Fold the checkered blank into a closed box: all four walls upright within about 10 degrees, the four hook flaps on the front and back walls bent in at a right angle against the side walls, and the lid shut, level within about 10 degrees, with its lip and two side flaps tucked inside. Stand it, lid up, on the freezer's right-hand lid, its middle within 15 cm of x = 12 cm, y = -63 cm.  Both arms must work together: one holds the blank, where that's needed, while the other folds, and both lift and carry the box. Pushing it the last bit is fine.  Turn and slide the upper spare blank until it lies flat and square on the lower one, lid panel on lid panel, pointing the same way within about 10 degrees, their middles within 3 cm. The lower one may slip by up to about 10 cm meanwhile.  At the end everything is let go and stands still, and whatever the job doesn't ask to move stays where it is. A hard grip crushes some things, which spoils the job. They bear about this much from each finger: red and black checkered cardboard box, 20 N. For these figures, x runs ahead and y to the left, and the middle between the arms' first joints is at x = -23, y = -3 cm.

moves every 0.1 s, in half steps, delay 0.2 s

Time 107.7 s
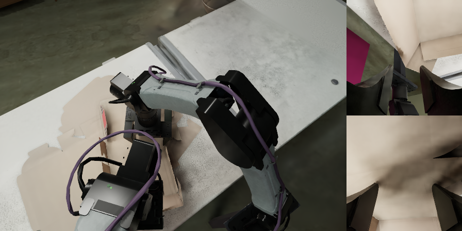C562 R481671315496600503600504502086 L492647266502600506498494600043

R515522490495500493500 L439502445509496509500
R515522490495500493500 L436510451512494511500
R513522489495500493500 L429524447512492511500
R515522490495500493500 L414532436514488512500
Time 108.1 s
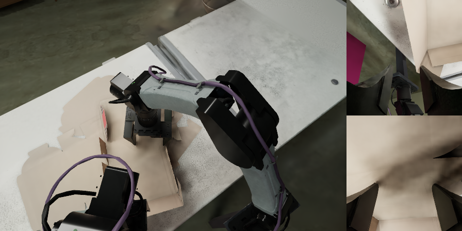C562 R481671315496600503600504502086 L484646258501599512493488599043

R515522490495500493500 L431522455515492511500
R515522490495500493500 L447542472510500510500
R513522489495500493500 L455568482506504510500
R513522489495500493500 L462570486501504510500
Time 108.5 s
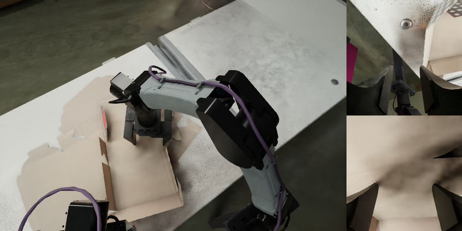C562 R481671315496600503600504502086 L475649249499598518484482597043

R515522490495500493500 L471544507504506509500
R515522490495500493500 L475518532510506508500
R515522490495500493500 L475506541508504507500
R515520490495500493500 L475498541503504506500
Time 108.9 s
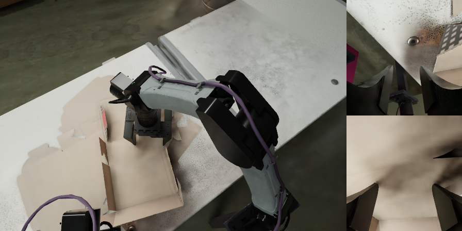C562 R481671315496600503600504502086 L471657247497598517484482597043

R515520490495500493500 L478488543506504506500
R513520489495500493500 L479484541508504507500
R513520489495500493500 L480488532506504506500
R515520490495500493500 L481492526504502505500
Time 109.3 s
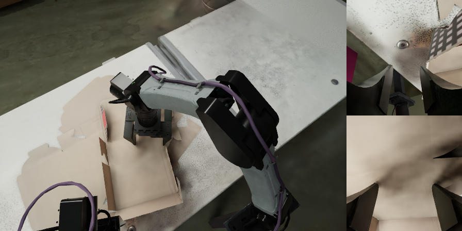C562 R481671315496600503600504502086 L469658253497598517485482597043

R515520490495500493500 L481494526504502505500
R515520490495500493500 L483496522504502505500
R515520490495500493500 L483496522504502505500
R515520490495500493500 L482496524504502505500
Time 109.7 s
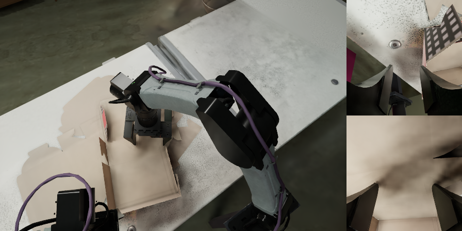C562 R481671315496600503600504502086 L468656256496598518485482597043

R513520489495500493500 L483496522504502505500
R513520489495500493500 L484498516504502505500
R515520490495500493500 L487498511504502505500
R515520490495500493500 L486498508504502505500
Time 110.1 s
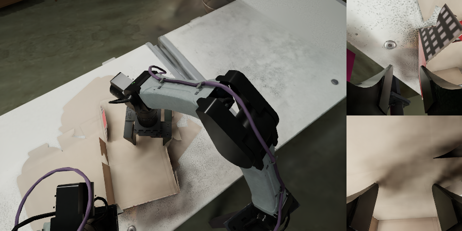C562 R481671315496600503600504502086 L467656258496598518485482597043

R515520490495500493500 L486498508504502505500
R515520490495500493500 L486498508
R515520490495500493500 L489498508
R515520490495500493500 L491500504
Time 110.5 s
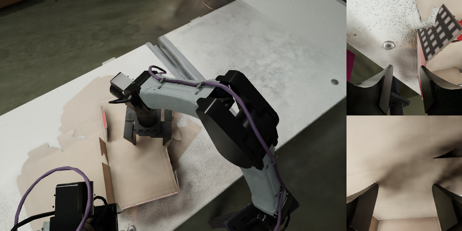C562 R481671315496600503600504502086 L467656259496598519485481597043

R513520489495500493500 L494500503
R513520489495500493500 L495500502
R515518490495500493500 L496500500
R515520490495500493500
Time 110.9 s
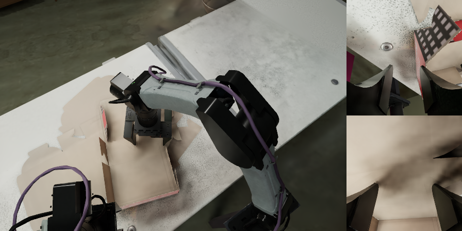C562 R481671315496600503600504502086 L466656260496598520487479597043

R515520490495500493500
R515518490495500493500
R515518490495500493500
R513518489495500493500
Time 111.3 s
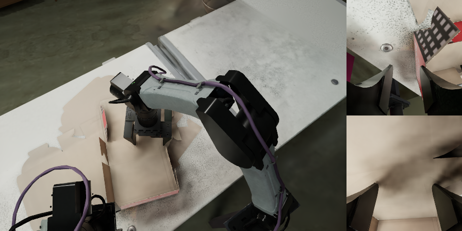C562 R481671315496600503600504502086 L466656260495598520487479597043

R513518489495500493500 L497502489
R515518490495500493500 L494504478
R515518490495500493500 L468516471509492500500
R515518490495500493500 L447528464518486501500
R515518490495500493500 L444536462519484499500
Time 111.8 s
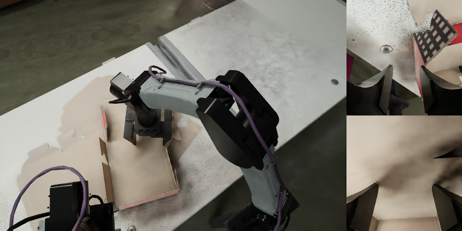C562 R481671315496600503600504502086 L464656259494598521485478596043

R515518490495500493500 L446536490523494497500
R513518489495500493500 L447534521524502495500
R513518489495500493500 L453530531524508495500
R515518490495500493500 L483524550518518492500
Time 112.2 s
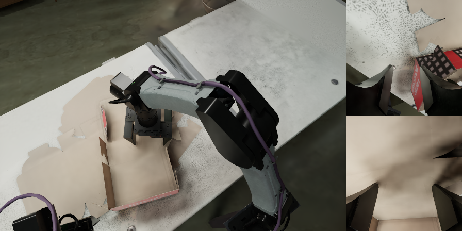C562 R481671315496600503600504502086 L451660254488595527473470592043

R515518490495500493500 L512512561515524490500
R515518490495500493500 L523506554510522490500
R515518490495500493500 L531492556512520491500
R515516490495500493500 L534490554512518491500
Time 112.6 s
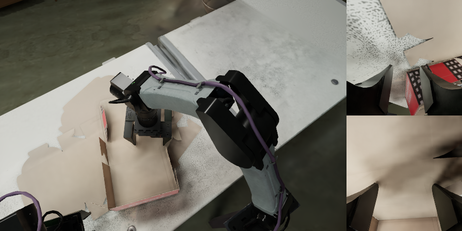C562 R481671315496600503600504502086 L445665259491595531475468591043

R513516489495500493500 L538494547510516490500
R513516489495500493500 L533496532508512490500
R515516490495500493500 L532496525506508490500
R515516490495500493500 L533494523506508490500
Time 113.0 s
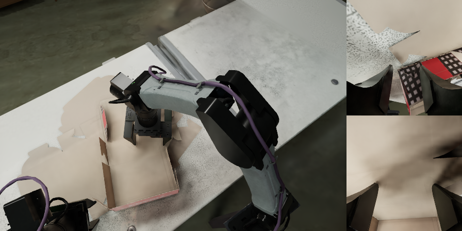C562 R481671315496600503600504502086 L448664265494594534481465592043

R515516490495500493500 L537496523506508490500
R515516490495500493500 L537496523504508489500
R515516490495500493500 L533496519504504489500
R513516489495500493500 L531496518504504489500
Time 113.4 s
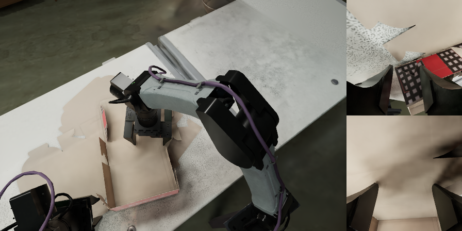C562 R481671315496600503600504502086 L450664267496594535485465592043

R513516489495500493500 L533498514504504489500
R515516490495500493500 L533498514504504489500
R515516490495500493500 L529498514504502489500
R515516490495500493500 L525496512504502489500
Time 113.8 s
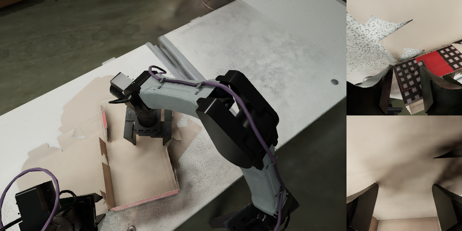C562 R481671315496600503600504502086 L452664269498594535486465593043

R515516490495500493500 L521496512504502489500
R515516490495500493500 L521496512506502490500
R515516490495500493500 L522498510503502490500
R513516489495500493500 L520498509503502490500
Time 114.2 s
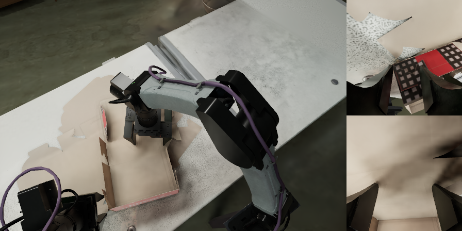C562 R481671315496600503600504502086 L453664269499594535486465593043

R513516489495500493500 L519498506502500492500
R515516490495500493500 L513498505503500495500
R515516490495500493500 L507498504
R515516490495500493500
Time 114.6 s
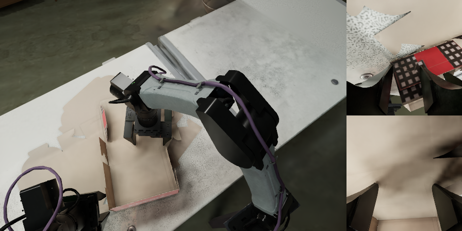C562 R481671315496600503600504502086 L455664270502593536486465592043

R513516489495500493500
R515516490495500493500
R515516490495500493500
R503478502495500493460 L484472491488492505500
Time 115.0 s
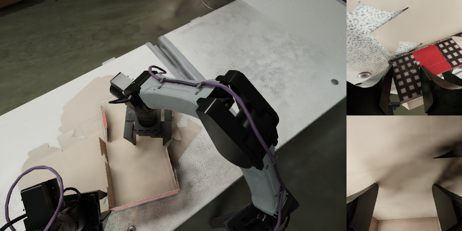C562 R481671315496600503600504502086 L455664271503593537485464592043

R495440513495500493460 L469440485475486509500
R516436525493490508473 L474422493469486510500
R551440528494482519500 L489428491464486507500
R572460515491480520500 L505468471460490503500
